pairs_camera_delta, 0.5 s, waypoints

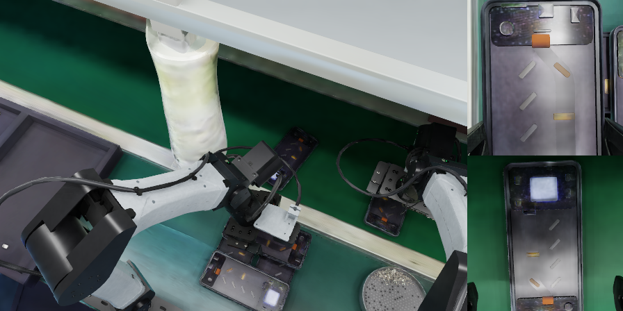R 356 82 821, 16 20 97, 89 40 -23, 96. L 66 162 788, 41 59 70, -42 80 -43, 80. Camera 825, 0 -49 -87

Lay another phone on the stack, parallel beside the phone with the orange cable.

R: position x=+8 y=+11 z=+51 rotation rx=+0.0 ry=-0.1 rz=+0.0 grip=+2 | L: position x=-9 y=+23 z=+27 rotation rx=-1.1 ry=-1.5 rz=+1.4 grip=-15
